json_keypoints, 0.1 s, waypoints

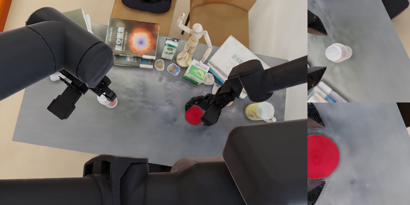R 177 -40 8, -35 28 -89, 62 78 0, 99. L 254 332 239, -5 4 -100, 59 81 0, 65. Camera 136 190 883, 12 -5 -99, -1 -100 5
{"right": {"points": [219.6, -74.0, 114.7, 140.6, -86.6, 7.4, 214.4, 6.2, 7.7]}, "left": {"points": [260.5, 327.1, 359.0, 279.3, 365.9, 239.2, 229.2, 297.7, 239.2]}}

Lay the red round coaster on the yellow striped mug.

{"right": {"points": [219.9, -74.1, 110.6, 141.0, -86.8, 3.3, 214.5, 6.0, 3.5]}, "left": {"points": [260.0, 327.3, 359.0, 279.9, 366.5, 239.3, 228.7, 297.0, 239.1]}}
